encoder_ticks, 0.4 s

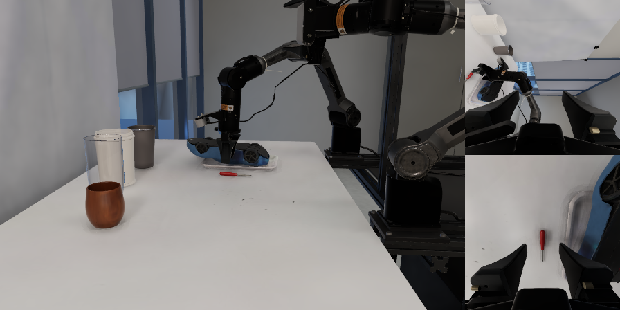R joints 37 125 -98 -1 65 38, 373 -56 58, 6 0 -100, -7 -100 0, 59. L joints -10 39 -40 -82 34 -8, 218 127 397, 73 -69 -3, -1 -5 100, 83. Camera 273 1023 321, 8 -97 -23, -100 -8 0
2464,3473,937,2038,2786,2482,59,1936,2496,1593,1111,2438,1958,83

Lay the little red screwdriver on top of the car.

2466,3495,922,2047,2800,2481,60,1936,2496,1593,1111,2438,1958,84
